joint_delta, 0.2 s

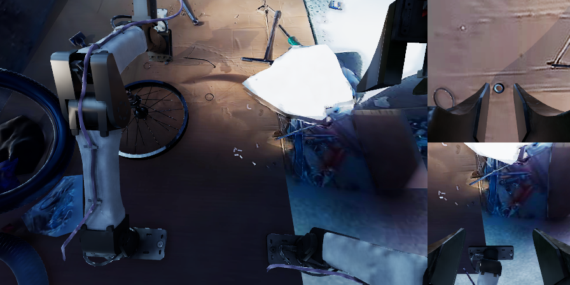R joints -12 85 112 -88 -6 -9, 274 -276 312, 49 0 -87, -2 -100 -2, 87. L joints -1 147 124 -25 0 0, 626 215 22, 67 -1 -74, -2 -100 0, 30. Camera 59 0 559, 39 3 -92, 4 -100 -1

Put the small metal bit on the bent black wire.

L500495517478499500499
